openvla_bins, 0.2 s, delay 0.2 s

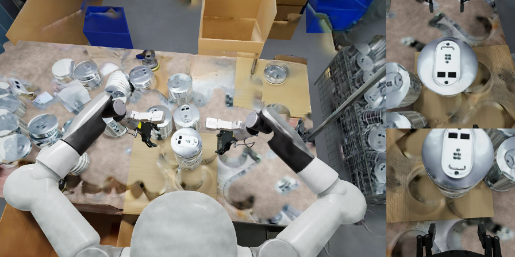R 111 63 1036, -47 31 83, 12 -90 41, 68. L -163 35 1049, 49 41 77, -12 90 -41, 69. Camera 1214, -1 -41 -91

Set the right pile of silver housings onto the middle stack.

done
